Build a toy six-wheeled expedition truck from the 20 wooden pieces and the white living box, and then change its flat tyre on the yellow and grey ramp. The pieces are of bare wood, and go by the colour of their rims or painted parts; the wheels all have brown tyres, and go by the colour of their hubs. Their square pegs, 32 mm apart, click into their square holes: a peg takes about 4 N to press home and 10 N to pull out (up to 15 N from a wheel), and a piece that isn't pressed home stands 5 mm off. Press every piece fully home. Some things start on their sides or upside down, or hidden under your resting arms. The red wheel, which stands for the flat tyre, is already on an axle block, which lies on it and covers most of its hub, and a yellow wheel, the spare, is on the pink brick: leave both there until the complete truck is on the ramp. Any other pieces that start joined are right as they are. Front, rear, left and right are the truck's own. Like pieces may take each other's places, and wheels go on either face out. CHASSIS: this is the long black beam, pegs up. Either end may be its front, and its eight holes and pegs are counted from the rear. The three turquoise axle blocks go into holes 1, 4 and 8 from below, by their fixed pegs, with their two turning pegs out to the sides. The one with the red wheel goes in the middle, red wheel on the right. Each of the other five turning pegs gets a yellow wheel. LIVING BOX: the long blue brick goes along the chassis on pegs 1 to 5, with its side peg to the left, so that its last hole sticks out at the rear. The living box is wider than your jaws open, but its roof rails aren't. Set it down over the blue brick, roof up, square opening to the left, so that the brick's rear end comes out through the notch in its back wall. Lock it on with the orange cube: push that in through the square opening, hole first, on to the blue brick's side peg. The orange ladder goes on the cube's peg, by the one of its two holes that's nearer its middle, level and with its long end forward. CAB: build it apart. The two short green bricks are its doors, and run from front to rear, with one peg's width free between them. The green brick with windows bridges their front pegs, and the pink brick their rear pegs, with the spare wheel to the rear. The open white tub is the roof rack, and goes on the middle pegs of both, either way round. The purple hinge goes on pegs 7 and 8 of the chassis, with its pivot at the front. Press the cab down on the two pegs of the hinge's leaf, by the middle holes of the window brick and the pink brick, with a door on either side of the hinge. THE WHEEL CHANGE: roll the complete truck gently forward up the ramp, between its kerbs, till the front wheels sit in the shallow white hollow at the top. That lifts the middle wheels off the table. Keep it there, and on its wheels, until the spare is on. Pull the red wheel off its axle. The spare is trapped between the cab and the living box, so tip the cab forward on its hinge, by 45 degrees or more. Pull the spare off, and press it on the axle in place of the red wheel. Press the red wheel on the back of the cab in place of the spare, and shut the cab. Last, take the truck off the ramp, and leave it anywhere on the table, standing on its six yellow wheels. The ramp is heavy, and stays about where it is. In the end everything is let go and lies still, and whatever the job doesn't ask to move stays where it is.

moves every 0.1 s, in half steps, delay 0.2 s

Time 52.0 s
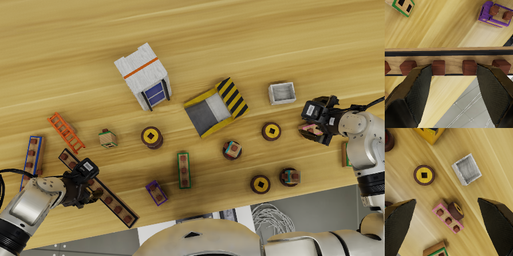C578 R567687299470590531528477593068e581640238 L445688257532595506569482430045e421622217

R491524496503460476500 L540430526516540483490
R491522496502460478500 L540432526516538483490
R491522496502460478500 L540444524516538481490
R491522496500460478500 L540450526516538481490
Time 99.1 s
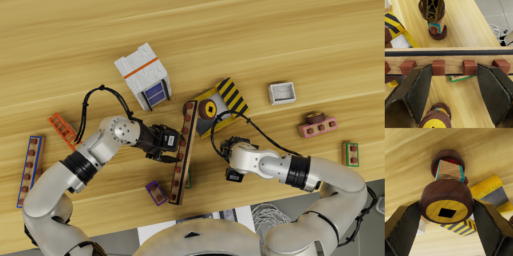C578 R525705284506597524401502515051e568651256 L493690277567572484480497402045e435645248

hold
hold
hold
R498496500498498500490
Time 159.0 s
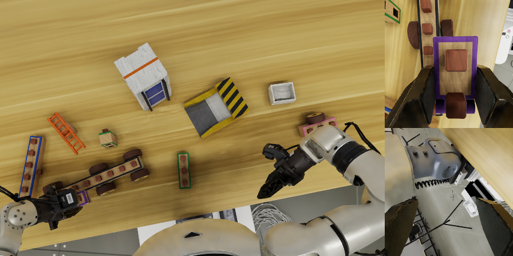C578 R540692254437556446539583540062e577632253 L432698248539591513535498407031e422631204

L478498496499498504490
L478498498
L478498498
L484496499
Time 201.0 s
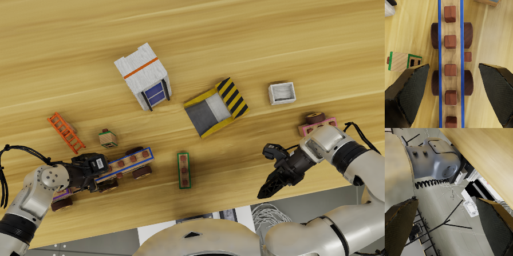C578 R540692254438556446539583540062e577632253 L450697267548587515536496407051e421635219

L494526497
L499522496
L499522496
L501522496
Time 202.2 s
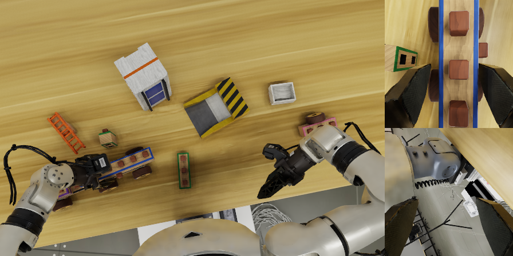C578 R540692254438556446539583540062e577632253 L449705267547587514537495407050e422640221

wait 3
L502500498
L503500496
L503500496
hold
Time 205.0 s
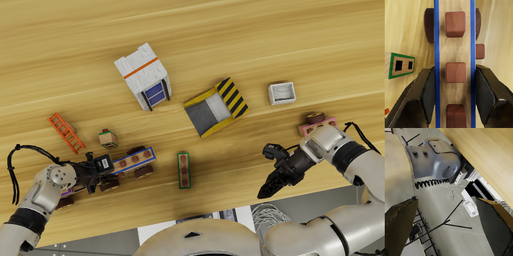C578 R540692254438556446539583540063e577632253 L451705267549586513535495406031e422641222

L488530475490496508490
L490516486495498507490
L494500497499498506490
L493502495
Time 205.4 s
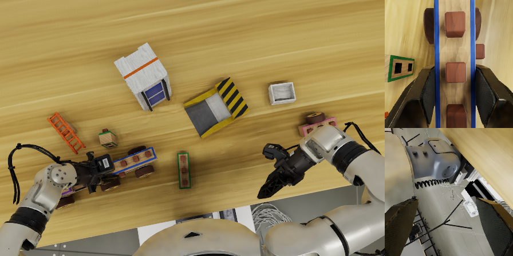C578 R540692254438556446539583540063e577632253 L451706267550586513534495406031e422641222

L493506495
L495508495
L495508493
L495508495
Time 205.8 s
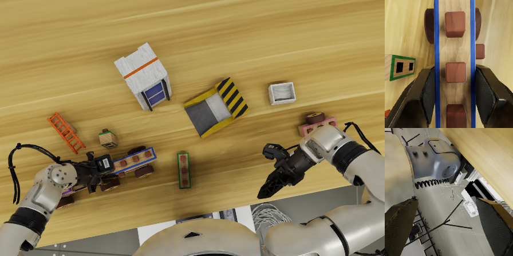C578 R540692254438556446539583540063e577632253 L451705267548586513534495406031e422641222

L493508495
L493508495
L495508493
L495508493
L495508495
L493508495
L493508495
L493508495
L495514493
L500520492496500501490
L497530485493500503490
L494536480491498504490
L488536477491496506490
L484534477490496508490
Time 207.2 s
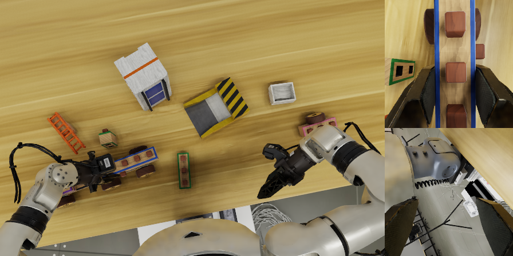C578 R540692254438556446539583540063e577632253 L452706267550585513532495406032e422642222

L484532477490496508490
L484530479490496508490
L484528479490494508490
L486514487495496507490
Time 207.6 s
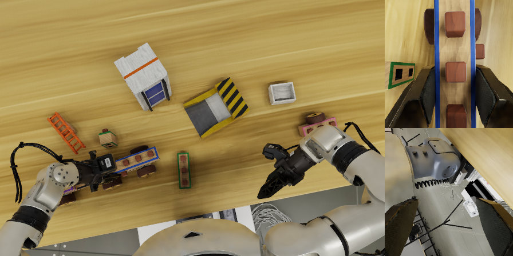C578 R540692254438556446539583540063e577632253 L452706268551585513532496405032e423642223

L490500498499496506490
L491502496497496506490
L491504494495496505490
L489504496497496504490
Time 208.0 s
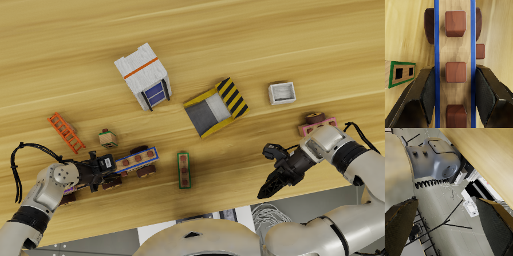C578 R540692254438556446539583540063e577632253 L452706267550585514532496405031e423642222

L491506496497496504490
L491504496
L491504496
L491504496
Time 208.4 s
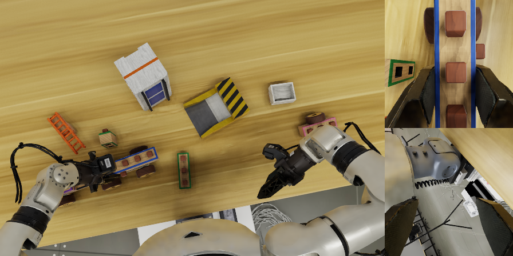C578 R540692254438556446539583540063e577632253 L452706267550586513533496406032e423642222

L493504497
L496504497
L496504497
L496504497
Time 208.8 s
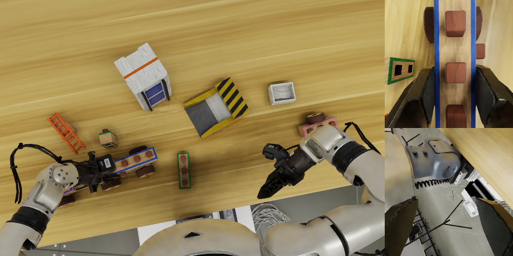C578 R540692254438556446539583540063e577632253 L452706267549586513533496406031e422642222

L496502497
L498502500
L498502500
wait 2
L499510496498500502490
L498518489496500501490
L497526485493500503490
L496532481491498504490
L496532481493498505490
L500500500500500500490
L500500500500500500490
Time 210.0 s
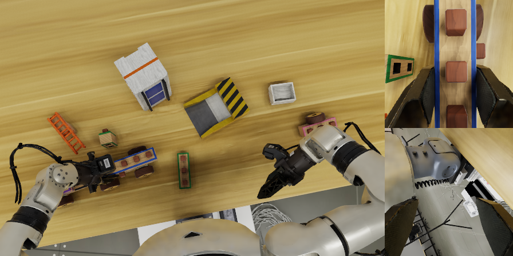C578 R540692254438556446539583540063e577632253 L450707267547587513534495406032e423642222

L494494499
L498494500
L504496501
L506496501
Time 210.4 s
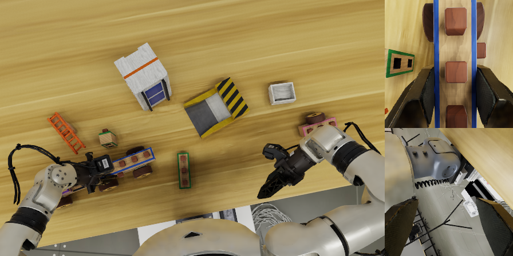C578 R540692254438556446539583540063e577632253 L450707267547587513535495406031e422642222

L506496503
L506496503
L506496503
L506496503500502498521
L506496503502502498521
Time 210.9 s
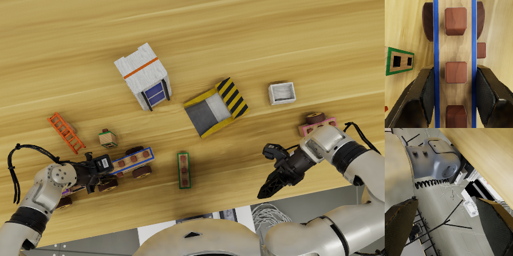C578 R540692254438556446539583540063e577632253 L449707267546588512535495406032e422642222

L506496503502502498517
L509494506505504497500
L505494505
L506496503
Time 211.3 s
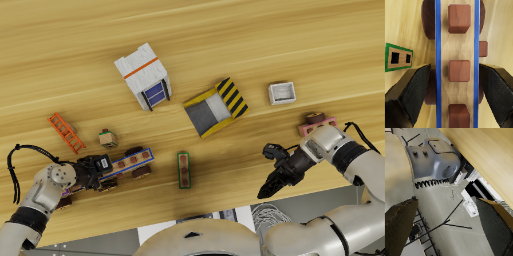C578 R540692254438556446539583540063e577632253 L449707266546588512536494407051e422642222

L502498502
hold
hold
hold
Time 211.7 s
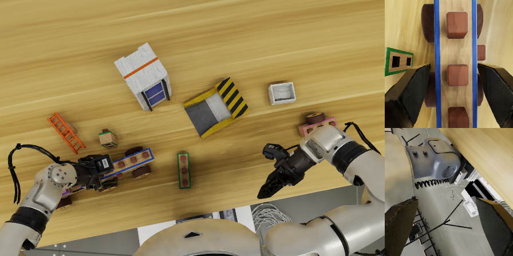C578 R540692254438556446539583540063e577632253 L450707266547588512535494406051e422642222

hold
L498478502
L500456502
L499428496
L496414491
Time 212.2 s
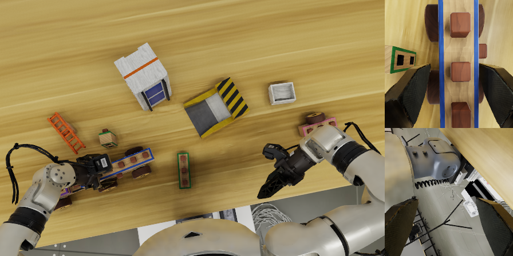C578 R540692254438556446539583540063e577632253 L448703267545588514536496407051e422639221

L490434500496484497500
L490458510494468499500
L486480518492458500500
L479484523491456502500
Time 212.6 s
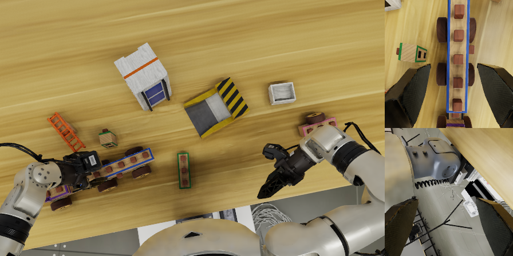C578 R540692254438556446539583540063e577632253 L446692268544588516543495410051e421631219

L474490528491456502500
L471492533491454502500
L471498535491454502500
L469500533491454504500
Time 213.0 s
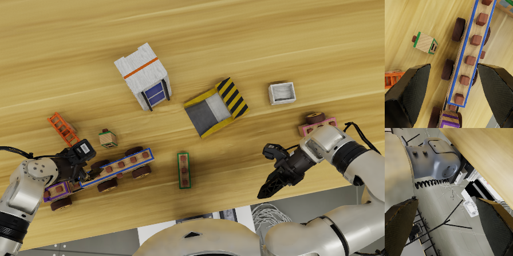C578 R540692254438556446539583540063e577632253 L443689272538590522562493422051e421631220

L471504533491454504500
L471504533491454504500
L474506532491454504500
L476508532491454504500
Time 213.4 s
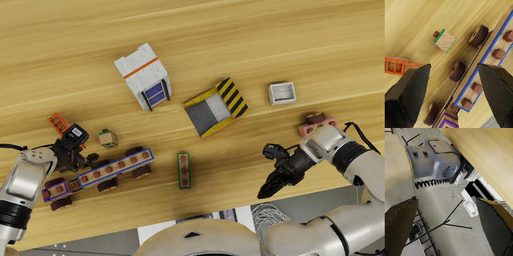C578 R540692254438556446539583540063e577632253 L439689281529592528583491444051e422634226

L480510531491454504500
L482512529491454504500
L485514524491454504500
L490514522491454504500
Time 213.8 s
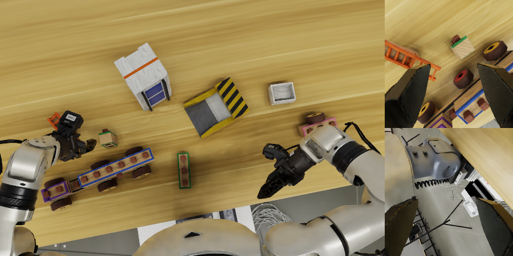C578 R540692254438556446539583540063e577632253 L435692287518594530595492470051e424639233

L496516520493454505500
L501518516493454505500
L512522510493456503500
L519526506493456503500
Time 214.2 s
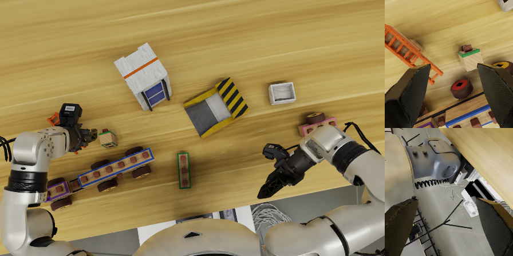C578 R540692254438556446539583540063e577632253 L435695292506596529600495497051e429646239

L525524497496468501500
L523516496498480500500e513524496
L521510496500490500500e507516493
L525510499502496500500
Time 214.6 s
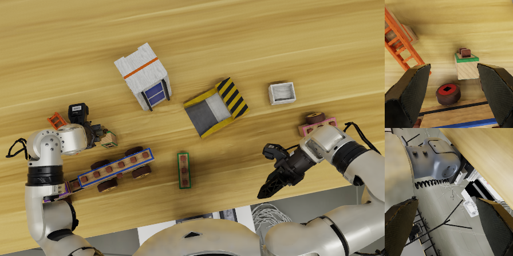C578 R540692254438556446539583540063e577632253 L438701291498597525598497520051e434653240

L525510497500498500500
L522506500502498500500
L520506500500498498500
L520508500500498498500
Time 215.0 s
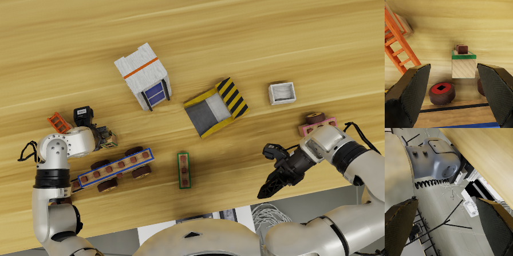C578 R540692254438556446539583540063e577632253 L440703291496597525597498523051e435655239

L520506500500498500500e518520499
L516504501e516518499
L508498502
L500496502
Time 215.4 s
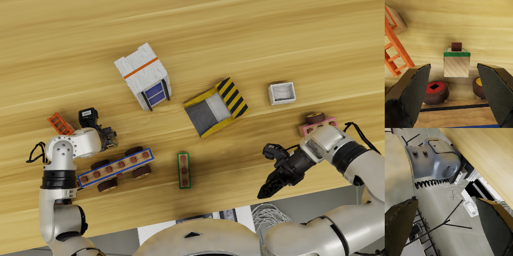C578 R540692254438556446539583540063e577632253 L443704290497597524597497526051e437657239

L506498501
L506498501
L506500501
L506500501
